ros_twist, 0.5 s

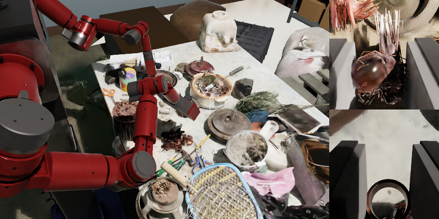R 519 -142 122, 49 25 -84, 40 -91 -3, 18. L 521 229 48, 13 -4 -99, -26 -97 0, 19. Camera 131 -800 849, 30 67 -68, 91 -41 0

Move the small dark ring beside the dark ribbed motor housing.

right_twist: {linear: {x: -0.078, y: 0.237, z: -0.004}, angular: {x: -0.18, y: 0.22, z: 0.37}}
right_gripper: {position: 0.012}
left_twist: {linear: {x: 0.001, y: -0.001, z: -0.014}, angular: {x: 0.00, y: 0.00, z: 0.00}}
left_gripper: {position: 0.034}
